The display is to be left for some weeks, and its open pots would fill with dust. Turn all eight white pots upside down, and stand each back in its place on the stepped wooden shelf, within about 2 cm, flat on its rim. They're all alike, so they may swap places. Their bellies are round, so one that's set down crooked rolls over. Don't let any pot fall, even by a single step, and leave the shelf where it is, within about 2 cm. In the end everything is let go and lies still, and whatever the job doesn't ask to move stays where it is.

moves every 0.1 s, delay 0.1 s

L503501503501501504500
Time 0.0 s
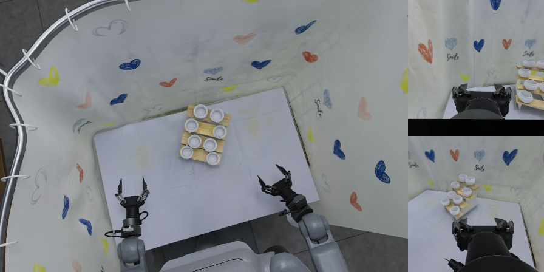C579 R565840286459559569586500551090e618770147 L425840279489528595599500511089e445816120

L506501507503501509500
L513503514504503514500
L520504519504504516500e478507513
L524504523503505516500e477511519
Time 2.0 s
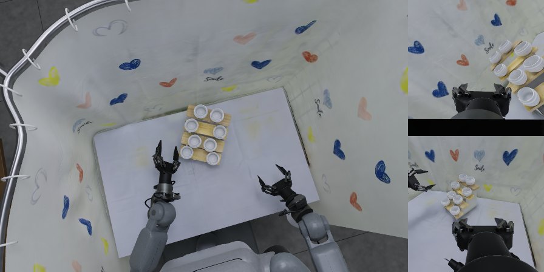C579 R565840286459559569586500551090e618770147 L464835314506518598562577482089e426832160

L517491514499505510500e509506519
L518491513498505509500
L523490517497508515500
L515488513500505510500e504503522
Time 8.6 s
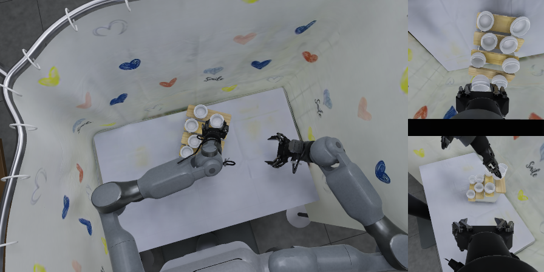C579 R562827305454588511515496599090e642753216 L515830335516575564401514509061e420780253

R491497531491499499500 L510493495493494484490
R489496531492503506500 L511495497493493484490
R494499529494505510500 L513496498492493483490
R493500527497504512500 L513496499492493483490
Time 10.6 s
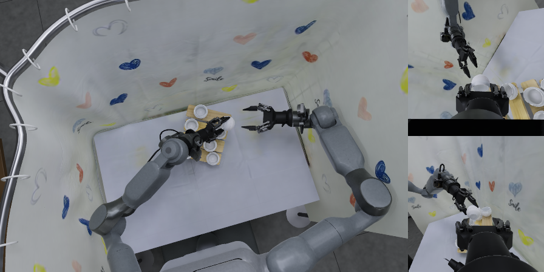C579 R538821335404528507512516598076e631759250 L525823331571552547478580445061e414806233

R494503493500499504500 L497501502498497495490e495500496
R493500494501499506500 L499498501497497493490e495501495
R493502493500499505500 L496501501497497494490
R494503494500499504500 L498500501497497494490
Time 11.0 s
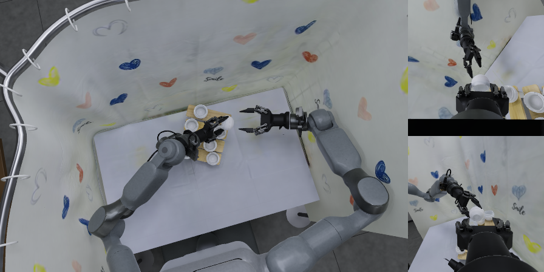C579 R535821333402520506509515598076e630761251 L524823332574547548487580441061e413807230

R495502494501499505500 L497501501497497495490
R495502495501499506500 L498500501497497494490
R495502495500499506500 L498500501496497492490
R496503496 L498501502498498495490
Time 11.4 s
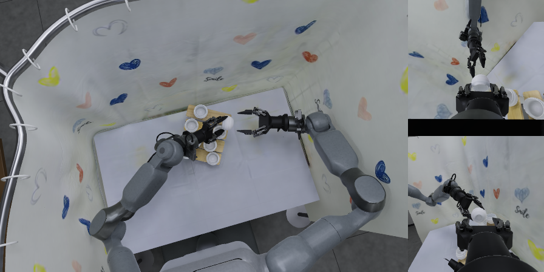C579 R533820332401512505507514599076e629762252 L524823331577543548496578437061e413810228

R498503498 L498501502
hold
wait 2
R490501500
R481502501
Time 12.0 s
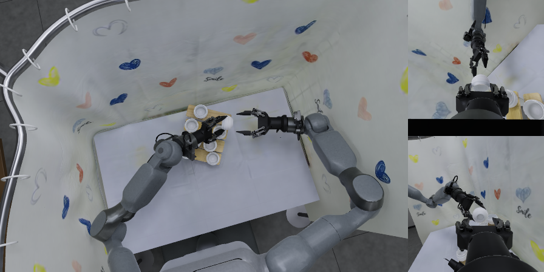C579 R532821331401511505507514599076e628763252 L524823332577541549499577436061e413811227

R473502499
R472502499
R479501499500500500494
R486500499500500500494
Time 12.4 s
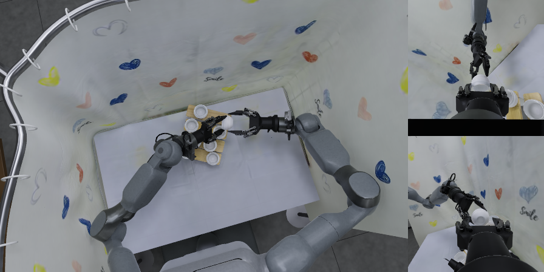C579 R523822332401510506507514599075e627764255 L523823332577541549499577436061e413811227

R494500500500499500493
R497500500500499500495 Le496495502
R499500501500500500483 Le495494503
R500499500500500500485
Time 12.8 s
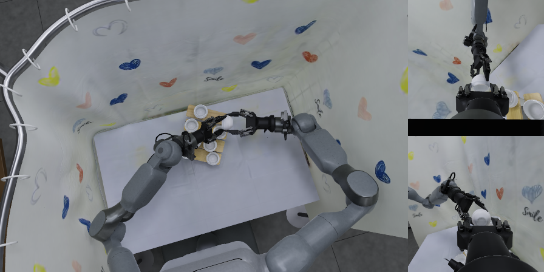C579 R520822331401510505506515599066e626765256 L523823332577541549499577437061e413810227

R499499500500500500490
R499499500500500500493
R499499500500500500493 L500500500499500500516
R500499500500500500493 L500500500499500500516
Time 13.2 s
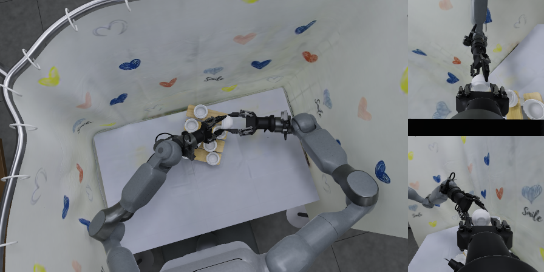C579 R520822331401510505507515599061e626765256 L523823332577541549499577436062e412810227

R502499500501500499490 L496499497500500501512
R505500500 L493498495
R509499500504496495490 L489495491503502506500
R511500500508491491490 L486493489506504511500
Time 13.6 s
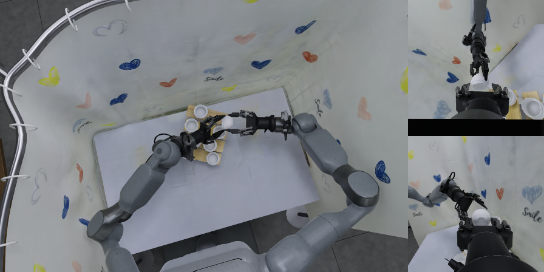C579 R521823330401513503505513599061e626764256 L521823331576543549497577437075e410808227

R512496505510490490490 L488491488507505513500
R510495505510490489490 L490493487507505513500
R508494505511490489490 L496496488507506514500
R506494505511489489490 L500500489507506514500
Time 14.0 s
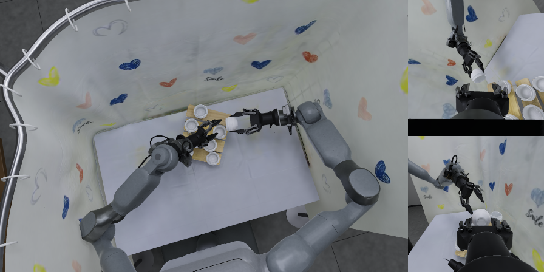C579 R526823330405529491491501600061e625762258 L516821326570552549478581446075e405803228

R504495505511489489490 L505501491507506514500
R501494506511489489490 L506504491507505514500
R500494505511489489490 L509503491507505513496
R499494505511489490490 L510504489507506513500
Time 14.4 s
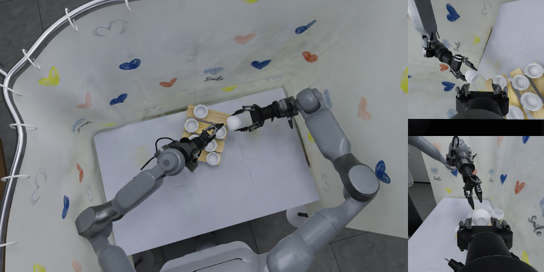C579 R528823331414547481473489596061e622758262 L517822323562560550458579457075e404798232

R499494504511489489490 L509504491507506514500
R498495504511489489490e489482512 L508504492507506514500
R494495503510488489490e488480513 L508505493507506514500
R494497503511488488490 L506507493507506514500
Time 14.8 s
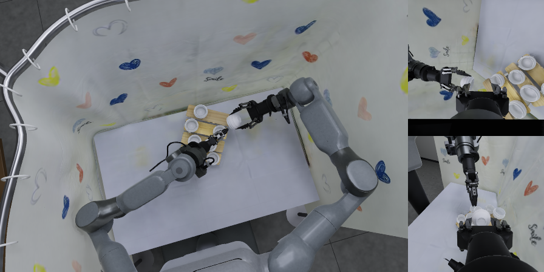C579 R528822332427564477456481588061e619753266 L520824320553567552439573469072e406793237

R490497503511488489490 L506508494507506514500
R489498502510488489490 L504509494507506514500
R486500501510488489490 L503511495507506514500
R484500501510488489490e483477513 L502513496506506514500
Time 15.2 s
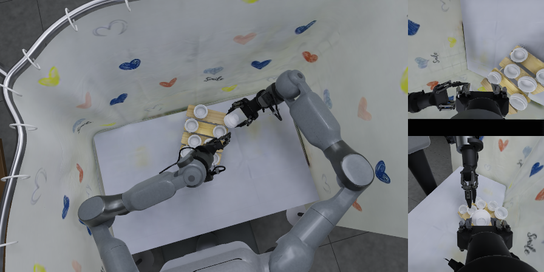C579 R526823333443579477438478576061e613748271 L521828319543571556423561482072e409789242

R483501500510488489490e481474513 L501514497506506514500
R485502501511488488490 L498514499507505514500
R483502501511488488490 L497516500507505514500
R482503500510488488490 L497516500507506514500
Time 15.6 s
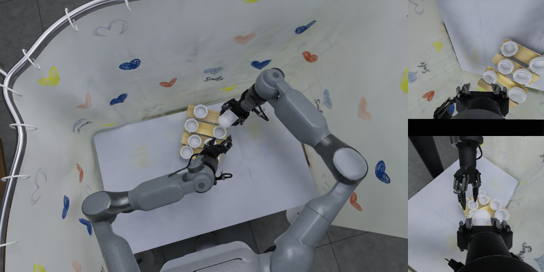C579 R521825333461590482424480561061e606740276 L520834318532572561411545493072e412786246

R482506501510487489490 L496516502506505515500
R484509503510487489490e472477512 L495517504506505515500
R487512503509489489490e471476510 L497516506507505514500
R492511505509490489490 L495515506505504512500
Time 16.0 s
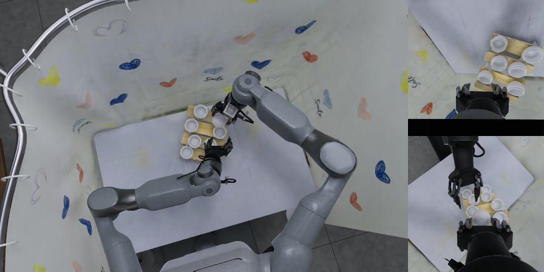C579 R515828335479597490412486545061e597734281 L519840320522571567404526504072e416783249

R494509503507492492490 L498511504503504509500
R495508502505493494490 L497508505504503508500
R497507503505494494490 L498507504504502507500e507505501
R497507502505495495490e485488503 L499506503503502507500e507506501
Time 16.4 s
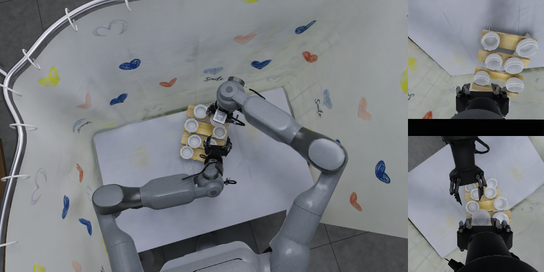C579 R513832336492600498406493534061e590730283 L517844322517569570401513510072e419782251

R497506501504495495490e485487502 L500506502502502506500
R500503502503496495490 L500505502502502504500
R499504503504496496490 L499505502502502505500
R500506503504495495490 L500504503503502506500
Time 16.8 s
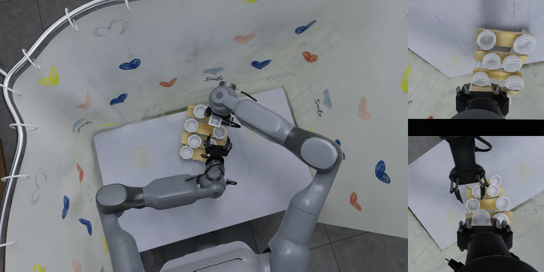C579 R513834337498600504404497527061e585727284 L517846323513568573401505513072e421783252

R499504501502497497490 L501502502502501504500
R498501500e494494500 Le502505498
Re497494499 Le500505498
hold
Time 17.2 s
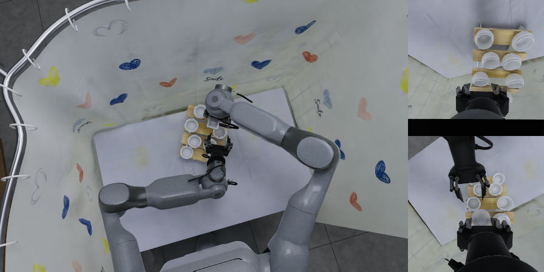C579 R513836338501600506403500524061e583726285 L517847323512566574401500515072e422784252

hold
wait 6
R501510506 L501507505
R502520512 L501513511
R505524512 L503515512
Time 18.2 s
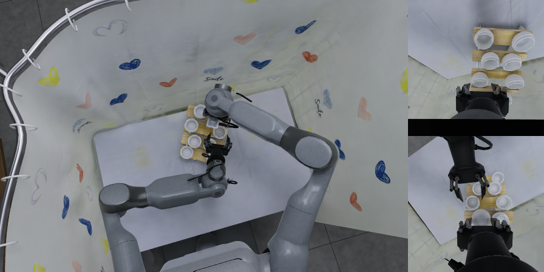C579 R512837340501600507403499524061e582726285 L517849325511567574401500514072e423785252

R504522509 L503514509
R503515506 L503509505e504512496
R503511503 L503505503e502512495
R502506502 L503502501
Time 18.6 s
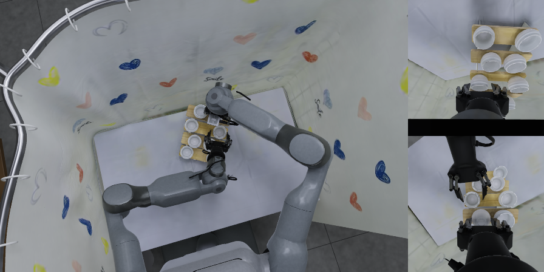C579 R513844343501600507403499524061e579729287 L517853328511567574401500515072e424788251

R501504501
R501502500500500499514 L502499500500501500481
R501501500500500499508 L502499500500501500481
R502501500500500500505 L501499500500500500488e500508496
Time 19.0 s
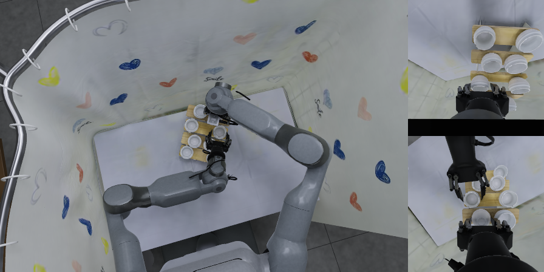C579 R513845343501600507403500524066e579730287 L518854328511567574401500515063e425789251

R502502500 L501500500500500500493e500510495
R501496497 L499495495500500500493
R500489494 L497489492500500500493
R498479491 L499481486
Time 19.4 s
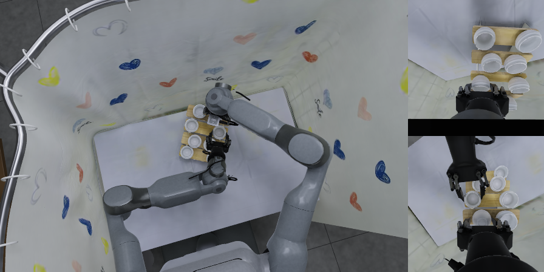C579 R514844342502600506403500524069e580729287 L517853327511567574401500515061e424790250

R497473490499501502500 L499475483500500498490
R498472490496505506500 L501473483497498493490
R501472491493509510500 L501474484495496489490e488507490
R506478494491511512500 L504477491495495487490e491510490
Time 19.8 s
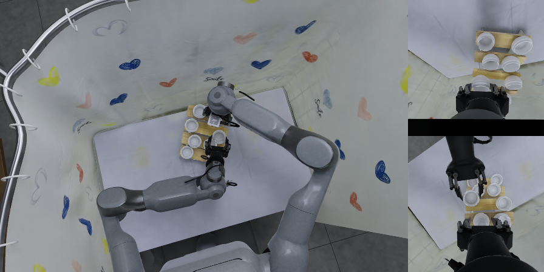C579 R512835337496600501404496528069e584726284 L517844321513569571401507512061e420790248

R510483498490512513500 L506485494494494486490
R516487500490512512508e525503489 L507488499494494486490
R519490501490512512508e524503489 L508490501494495486490
R523490502491512512505 L508490503494494486490
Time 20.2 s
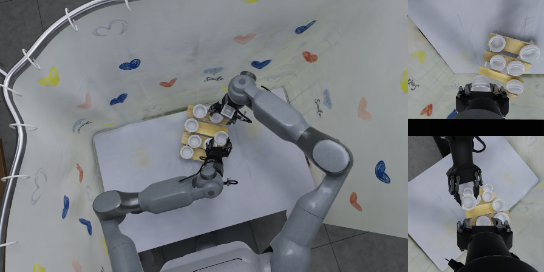C579 R515829334478597488412485544072e594728280 L520838318522572566404527503061e418793246

R525489502490512512500 L508490503494494486490
R525490501490513512500 L508489504494494486490e499504497
R525492502490513512500 L507489505494494486490e499503498
R525493500490512512500 L505489507494494487490
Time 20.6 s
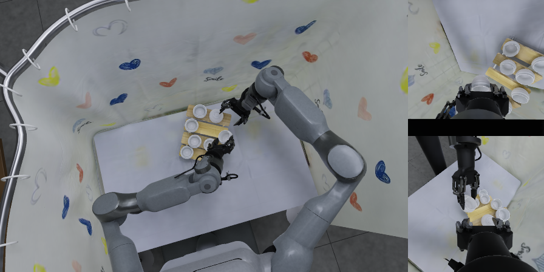C579 R524824334458589479424478561075e604732276 L524834319532572561412546491061e418795244

R524495501490512512500 L505490506494494487490
R522496499489512512500 L504491506494494486490
R521498499489512512500 L503492506494494486490
R518500499490512512500 L499494508494494486490
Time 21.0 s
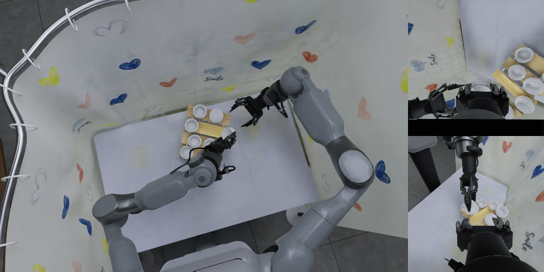C579 R532821334440576475439477576075e612737271 L527830321541571557424561479061e418798242

R516501498490512512500e513511490 L499494508493494486490
R514502497489512512500e511511491 L496495509493493487490e496506493
R513504496489511511500 L497495510494494486490e495505493
R509505496489511511500 L494497511494494487490
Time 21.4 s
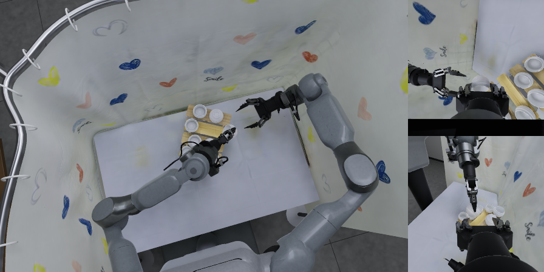C579 R536820333423559476457479588075e617743268 L528827323551567554440573467061e417801239

R507504496489512512500 L493498511494493487490
R505504495489512512500 L494497510494494486490
R504506495489511511500 L493498510493494486490
R499505496489511512500 L492498510493494487490
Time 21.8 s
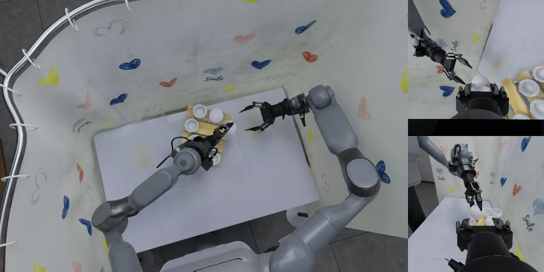C579 R538820332410541482475487596075e621748264 L526825327559561552458579455061e416805235

R496504496489511512500 L493498510494494487490e497508490
R496505495489510511500 L492500509494494487490e496507490
R495504496491509509500 L492501507495495489490
R495503497493507507500e507511491 L494501505496496492490
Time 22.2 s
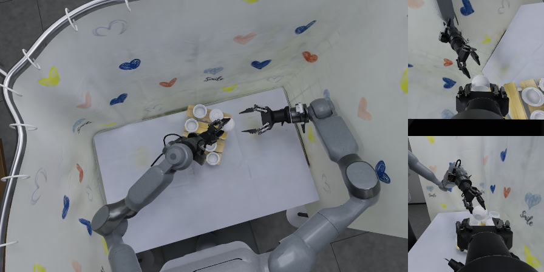C579 R536821331403523492491499600075e623753261 L525824330566554552478580445061e415808232

R495501498493507508500e506512491 L496501504496496491490
R495500500492509509500 L497500504495495490490
R497503498493507507500 L496502502496496492490
R498502498494505506500 L498499502497497493490
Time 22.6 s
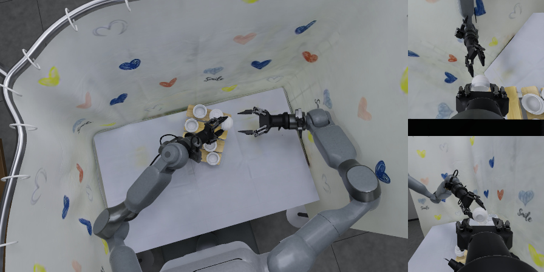C579 R533821331401511501502508600075e625757259 L524824332570549552491578439061e416811228

R498501499495505506500 L499500501497497493490e498503495
R499501499497503503500 L499500502499498496490e497500497
L497503500
L498500501
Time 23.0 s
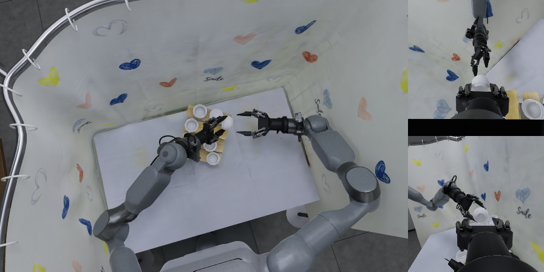C579 R533821331400505505506514599075e625758258 L524823332572545553499577436061e416812227

L498500501
L498500501
hold
hold
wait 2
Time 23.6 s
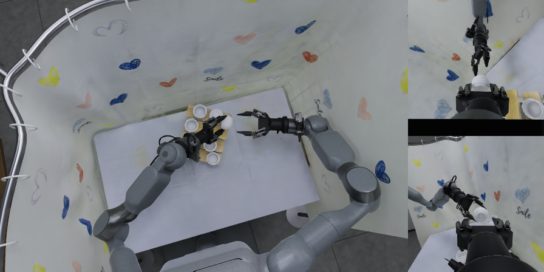C579 R533821331400505506506514599075e625758258 L523823332572545553499577436061e416812227

hold
R489500501
R479500503
R471500501
R469500500
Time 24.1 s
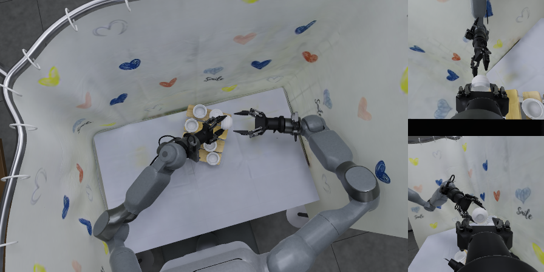C579 R528822332400505507507514599075e625758259 L523823332572545553499577436061e416812227

R476500499500499501495
R484500499500499501495 Le495495502
R492501500500500500493 Le494494503
R496501499500500500495e502506497
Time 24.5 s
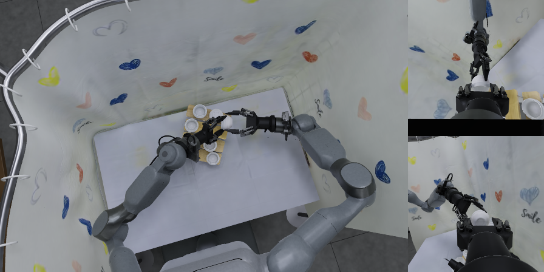C579 R520822332400505506507514599071e623759261 L523823332572545553499577436061e415812227

R499500498500499500483e502506496
R501500500500500500485
R501502499500500500490
R501502500500500500493
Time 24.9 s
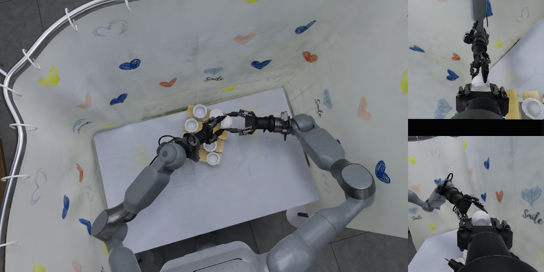C579 R520821332400505506506514599061e623760261 L523823332571545553499577436061e414811227

R501501500500500500493 L500499500500500500516
R501501500500500500493 L500500500500500500516
R502501500 L496498497500500500512e491494500
R504500500501499499490 L493497494500501501500e488493499
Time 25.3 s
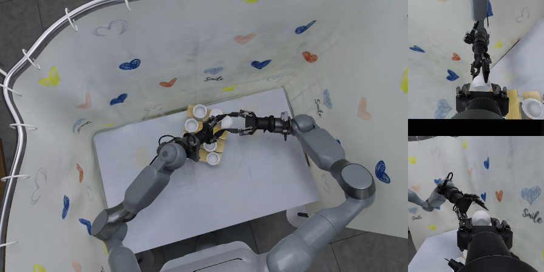C579 R520822332400505506506514599061e623760261 L523823332572545553499577436074e414810227

R507500498504495495490 L488495491502503506500
R510499498508492491490 L487495487503506510500
R510497501510491490490e500496501 L487495487504507512500
R510498501511489489490e499496502 L488498487505508513500
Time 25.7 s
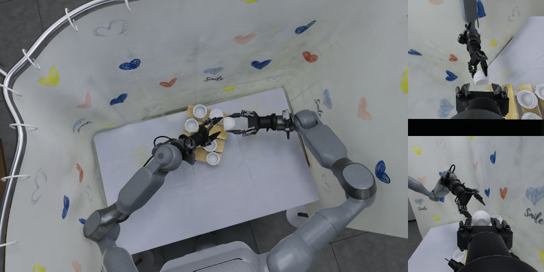C579 R523824330401515498499507600061e623759261 L518822328569551551488578438075e408806228

R508499501511489490490 L493503488505508513500
R504500500511489490490 L496507490504508514500
R500501497511489489490 L499511490504508514500
R499501496511489489490 L498512492504508513500
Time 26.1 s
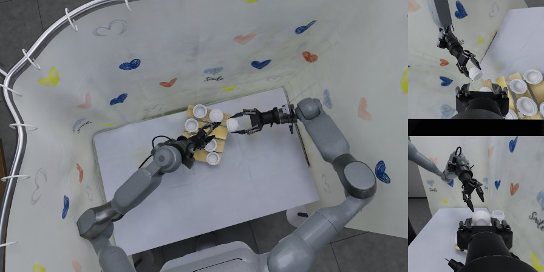C579 R527826329407532485482494598061e622757263 L515823324564560547467577446075e404800230

R498502496511488489490 L498516491503508513493
R498502495511488489490 L497515492504507513493
R497502495510488489490 L497515491504508514495
R496503495510488490490 L498515491504508514500
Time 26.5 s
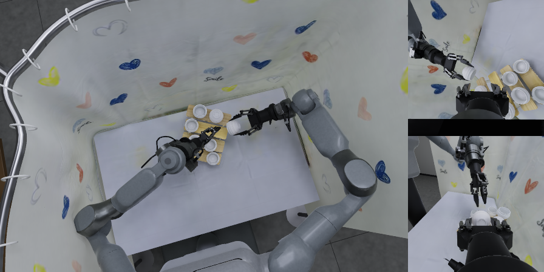C579 R528829326417551477464484592061e620753265 L513829321556569545447572455070e403795233

R495504495511488489490 L496514492504508513500
R494504494511488489490 L494515490504508513500
R492503495510488490490 L490515492504508513500
R491504495510488489490 L489516492503508513500
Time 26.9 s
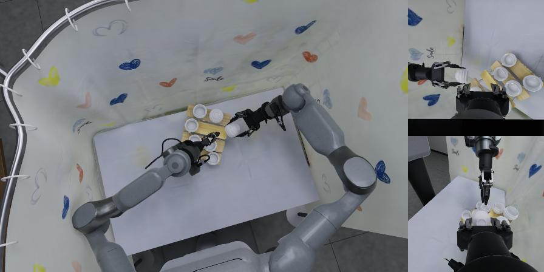C579 R527833324432568473446478582061e618749267 L510835318547577544430563466069e403791236

R489505495510488489490 L485516494504507514500
R487504494511488489490 L484516493504508514500
R487506494511488489490 L482517492503508514500
R485505494510487489490 L480516493504507514500
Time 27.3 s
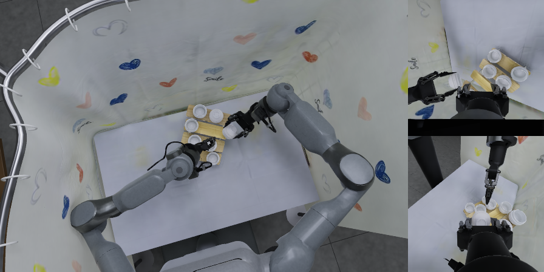C579 R525837322449582475430478568061e614745270 L504841316536582544416549478069e401788237

R485506494510488489490e481482513 L481515493504507513500e495498497
R484505494510488489490e480481513 L481515493503508513500e496498497
R487507496510487488490 L482516495503508513500
R486508498510487489490 L483516497504507514500
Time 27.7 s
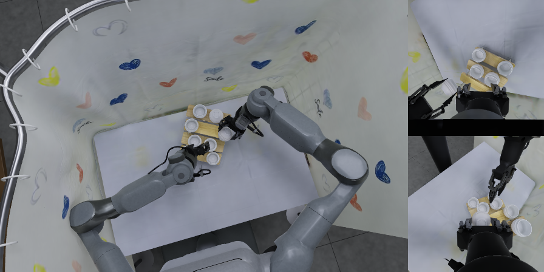C579 R520840321468593481417482553061e607739275 L496847314525585546406533490069e400786237

R490505498506492493490 L490509498502504508500
R492506499505493494490 L494509498502504507500
R495510503507492492490 L493510501503505509500
R493509500506492493490 L495511499502505508500
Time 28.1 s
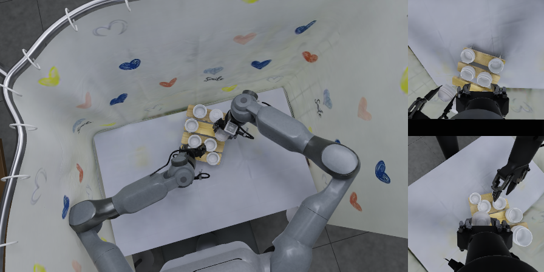C579 R518844321482598488409488540060e601736279 L491852314516586548402520498069e399785237

R494507500505493494490 L496507502502505508500
R497506502505494494490 L497506502502504507500
R497505501505494495490 L499506502502503506500
R497505501505495495490 L498506501501503506500
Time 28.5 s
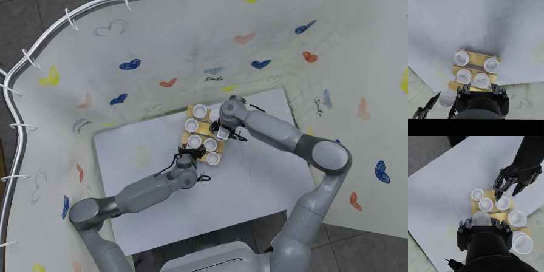C579 R517847322492599494405494531060e595735282 L490855314511586550401510504069e401784239

R497503501503496496490 L499504501501503505500
R497503501503496496504 L499503502501503505500
R499504503504495495490 L499504502501503506500
R499503500503496497493 L500503502501502504500
